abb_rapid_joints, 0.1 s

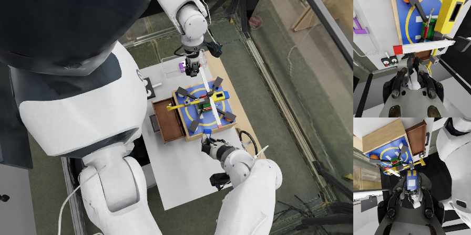R joints 70 -33 -77 -120 -167 42 -36, 280 -191 376, -16 55 -82, -93 19 31, 25. L joints -21 -46 33 -111 -57 35 -32, 346 111 286, -2 -32 -95, -2 -95 32, 0. Camera 145 -257 1072, 8 25 -96, 95 -32 0
T_ROB_R: MoveAbsJ [69.8,-32.5,-77.5,-120.3,-166.5,42.1,-35.7], vmax, fine, tool0;
T_ROB_R: g_MoveTo 25.1;
T_ROB_L: MoveAbsJ [-21.1,-46.2,33.4,-110.7,-56.9,35.1,-31.8], vmax, fine, tool0;
T_ROB_L: g_MoveTo 0.0;

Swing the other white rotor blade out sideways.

T_ROB_R: g_MoveTo 0.0;
T_ROB_L: MoveAbsJ [-20.9,-45.7,33.3,-112.1,-57.5,35.9,-30.5], vmax, fine, tool0;
